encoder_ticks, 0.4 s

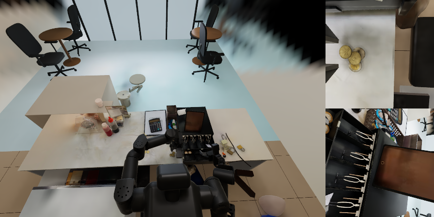R joints 21 -12 -27 -153 -1 70 41, 366 -321 162, 81 23 -55, 28 -96 1, 107. L joints -76 2 -96 -67 -19 -21 -84, 408 -75 53, 0 13 -99, -2 99 13, 33. Camera -89 47 1243, 64 -2 -77, -4 -100 0
2289,1908,1739,311,2036,2841,2513,107,1179,2076,952,1287,1832,1807,1092,33

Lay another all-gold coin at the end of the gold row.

2289,1908,1739,311,2036,2841,2513,107,1205,2056,929,1341,1805,1788,1136,32
